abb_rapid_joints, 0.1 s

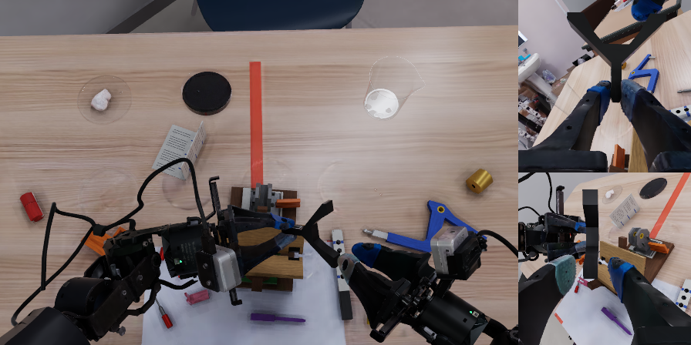R joints 6 72 -63 106 76 18 22, 238 -107 203, 64 72 -25, 49 -64 -59, 27. L joints -26 -24 58 55 15 -15 -56, 277 -42 172, 17 -99 0, -83 -14 -54, 8. Camera 125 2 814, 33 -1 -94, -3 -100 0
T_ROB_R: MoveAbsJ [6.0,72.2,-62.6,105.8,75.6,17.8,22.2], vmax, fine, tool0;
T_ROB_R: g_MoveTo 27.0;
T_ROB_L: MoveAbsJ [-26.2,-24.4,58.2,55.3,15.2,-14.9,-56.2], vmax, fine, tool0;
T_ROB_L: g_MoveTo 7.8;

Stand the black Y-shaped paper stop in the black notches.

T_ROB_R: MoveAbsJ [6.4,71.2,-62.6,106.2,75.6,16.8,21.6], vmax, fine, tool0;
T_ROB_R: g_MoveTo 28.0;
T_ROB_L: g_MoveTo 0.0;
